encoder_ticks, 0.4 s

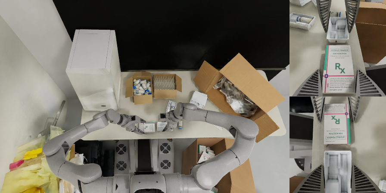R joints 12 -64 -116 -129 42 -52 37, 392 -140 42, 1 24 -97, 100 -1 0, 64. L joints 38 63 70 -122 -33 34 -41, 391 0 24, 0 -64 -77, -100 0 0, 82. Camera -6 22 1335, 44 -2 -90, -2 -100 1
2188,1321,732,576,2527,1460,2465,64,2486,2759,2843,665,1678,2437,1580,82

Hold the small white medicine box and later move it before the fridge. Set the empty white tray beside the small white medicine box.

2176,1326,729,583,2524,1468,2457,59,2486,2759,2843,665,1678,2437,1580,77
